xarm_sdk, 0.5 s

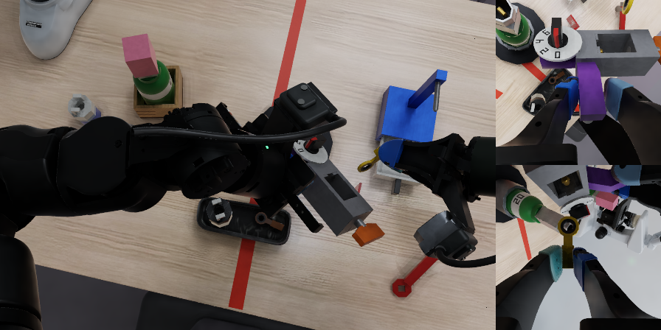R 276 -116 275, 22 81 -55, -6 57 82, 10. L 235 -20 263, 9 -44 -89, -66 -70 28, 18. Camera 128 11 821, 19 4 -98, 19 -98 0
right.set_servo_cartesian([275.7, -116.5, 274.7, 123.9, 9.9, 171.3])
right.set_gripper_position(96)
left.set_servo_cartesian([234.8, -19.6, 262.6, 162.6, -20.9, -37.2])
left.set_gripper_position(166)

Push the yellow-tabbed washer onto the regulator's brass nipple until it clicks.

right.set_servo_cartesian([274.0, -95.9, 282.6, 136.5, 22.4, 192.8])
right.set_gripper_position(0)
left.set_servo_cartesian([234.8, -19.6, 262.7, 162.7, -20.9, -37.2])
left.set_gripper_position(0)
